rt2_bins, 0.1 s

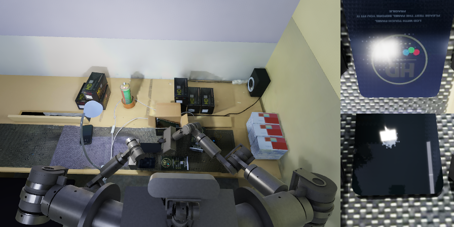R 471 103 18, -1 57 -82, 100 1 0, 85. L 359 241 17, 0 0 -100, -100 0 0, 83. Camera -147 34 1313, 57 0 -82, 2 -100 2

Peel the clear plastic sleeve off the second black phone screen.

0 128 127 130 128 128 128 34 128 128 129 128 128 128 37
